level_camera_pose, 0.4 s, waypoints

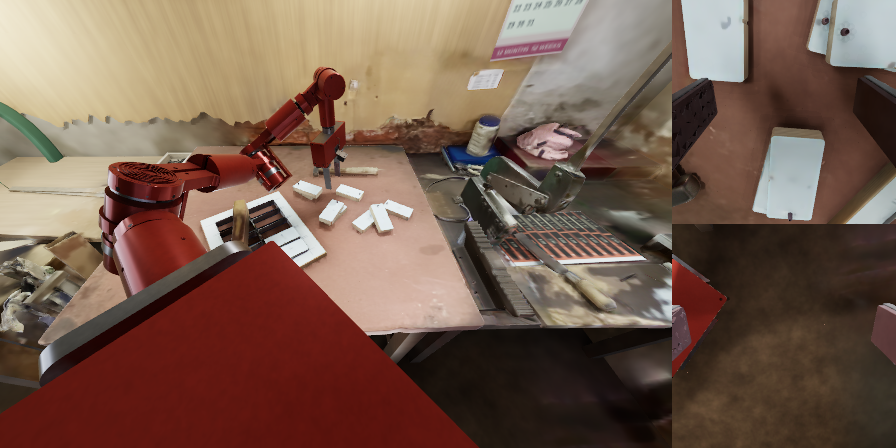R 507 415 -127, 13 97 19, 99 -10 -14, 94. L -8 458 637, 7 100 -3, -38 1 -92, 73. Base. Head 46 47. Camera 559, 0 74 68, 100 -1 0
R627604218513597519599490486094 L498614409507600497462501408073 B500500500 E500500

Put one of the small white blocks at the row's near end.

L498614409507600497461500408074 B520504477 E500499
